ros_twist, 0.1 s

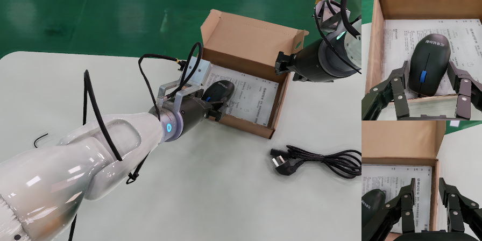R 678 -229 103, 52 1 -85, -27 -95 -17, 35. L 650 -58 41, 66 -42 -63, -45 -88 12, 57. Camera 245 -3 647, 49 3 -87, 3 -100 -2

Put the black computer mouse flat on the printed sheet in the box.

right_twist: {linear: {x: 0.000, y: 0.000, z: 0.000}, angular: {x: 0.00, y: 0.00, z: 0.00}}
right_gripper: {position: 0.034}
left_twist: {linear: {x: -0.001, y: -0.001, z: -0.003}, angular: {x: 0.02, y: -0.01, z: -0.02}}
left_gripper: {position: 0.040}
